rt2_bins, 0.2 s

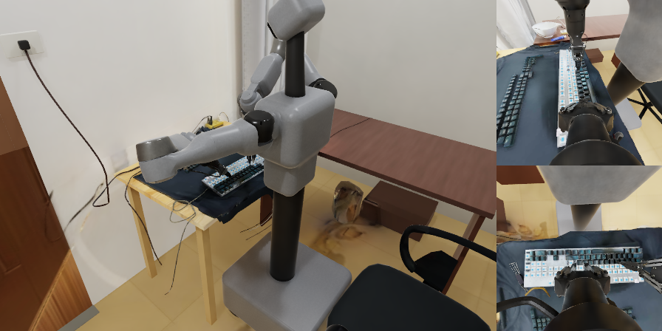R 231 -42 52, -1 0 -100, 5 100 0, 20. L 240 93 36, -12 -64 -76, -98 19 0, 0. Camera -585 946 831, 55 -65 -53, -76 -65 0

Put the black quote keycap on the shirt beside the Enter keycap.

0 128 128 128 128 128 128 200 128 128 128 128 128 128 255
